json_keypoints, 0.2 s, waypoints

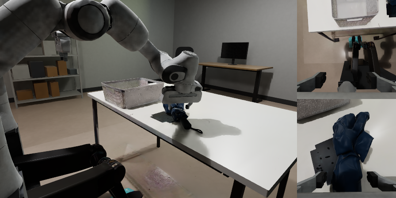R 754 -243 67, 11 29 -95, 92 -40 -2, 78. L 333 243 299, 0 2 -100, -2 -100 -2, 78. Camera 113 -867 366, 56 78 -28, 81 -58 0
{"right": {"points": [740.4, -278.3, 181.2, 709.0, -223.7, 67.9, 798.7, -263.1, 66.4]}, "left": {"points": [333.4, 241.0, 419.2, 332.2, 194.0, 298.4, 333.7, 291.8, 300.0]}}

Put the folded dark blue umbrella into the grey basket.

{"right": {"points": [748.1, -266.7, 150.1, 718.7, -212.5, 36.1, 808.1, -252.7, 36.1]}}
